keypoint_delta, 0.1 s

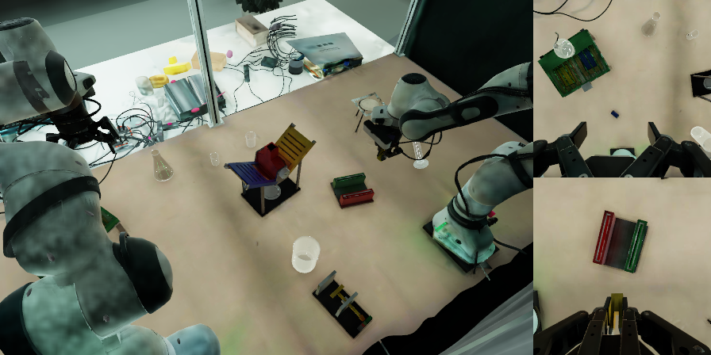R 441 977 837, -3 100 -3, -48 1 88, 18. L -444 656 557, 3 100 -5, 89 0 46, 88. Camera 1154, 0 80 60, 100 0 0

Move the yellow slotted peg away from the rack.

R521512548460495497476495466
